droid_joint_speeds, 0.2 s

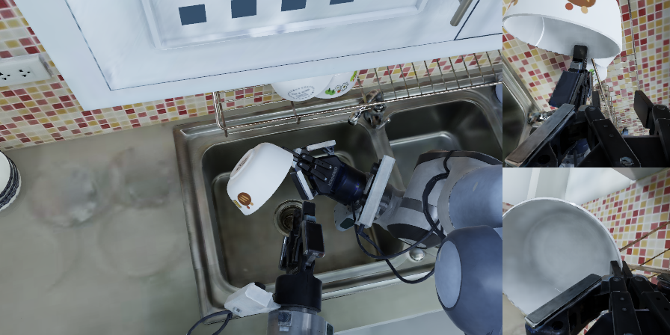R joints -16 16 -1 -149 110 72 5, 497 -119 301, 47 79 39, 80 -57 18, 4. L joints -21 -26 -41 -159 125 133 -54, 365 -119 337, 95 -31 -4, -4 -26 96, 40. Camera 141 18 1113, 38 -8 -92, -20 -98 0

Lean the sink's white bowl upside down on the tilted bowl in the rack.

[-0.01, -0.01, 0.01, 0.00, 0.00, 0.01, 0.01, 1.00, 0.00, 0.01, 0.00, 0.01, 0.00, -0.01, 0.00, 0.55]
